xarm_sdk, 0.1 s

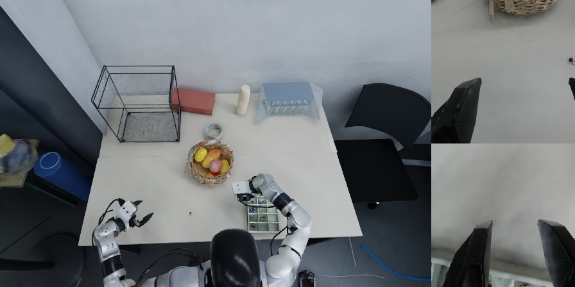R 306 -71 53, -8 51 -86, 99 12 -2, 33. L 249 304 144, 61 -61 -50, -70 -71 1, 63. Camera 23 56 1056, 48 -3 -88, -4 -100 1
right.set_servo_cartesian([305.6, -71.4, 53.4, -178.6, -30.7, 96.0])
right.set_gripper_position(339)
left.set_servo_cartesian([248.9, 303.7, 143.8, 179.4, -59.7, -44.1])
left.set_gripper_position(659)

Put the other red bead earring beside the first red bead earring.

right.set_servo_cartesian([293.4, -28.0, 55.7, -178.9, -36.7, 94.7])
right.set_gripper_position(351)
left.set_servo_cartesian([248.9, 303.6, 143.9, 179.3, -59.9, -44.0])
left.set_gripper_position(666)
